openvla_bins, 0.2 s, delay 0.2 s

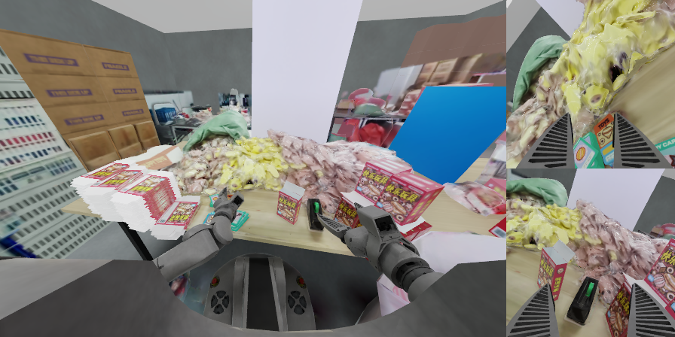R 290 148 495, 2 -18 98, 95 -31 -7, 119. L -119 134 754, -4 -22 97, 71 68 18, 65. Base. Camera 599, 0 -87 -50

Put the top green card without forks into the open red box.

128 128 128 128 128 128 253 115 132 132 126 121 100 141 128 128 128
